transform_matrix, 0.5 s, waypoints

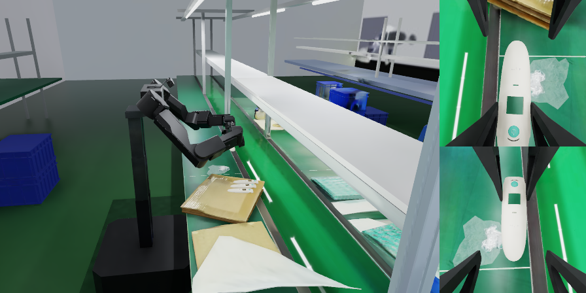R 456 -73 166, 3 64 -76, 100 -3 1, 76. L 462 24 144, -1 -65 -76, -100 0 1, 38. Camera 139 -1820 810, 13 93 -34, 99 -13 0
right matrix: 0.018 0.999 0.026 0.456 0.764 -0.030 0.644 -0.073 0.645 0.009 -0.764 0.166; gripper: 0.076
left matrix: 0.003 -1.000 -0.009 0.462 -0.762 0.003 -0.648 0.024 0.648 0.008 -0.762 0.144; gripper: 0.038

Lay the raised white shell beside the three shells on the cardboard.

right matrix: 0.001 1.000 0.008 0.462 0.764 -0.006 0.645 -0.046 0.645 0.006 -0.764 0.140; gripper: 0.077
left matrix: 0.003 -1.000 -0.009 0.462 -0.762 0.004 -0.648 0.024 0.648 0.008 -0.762 0.145; gripper: 0.032
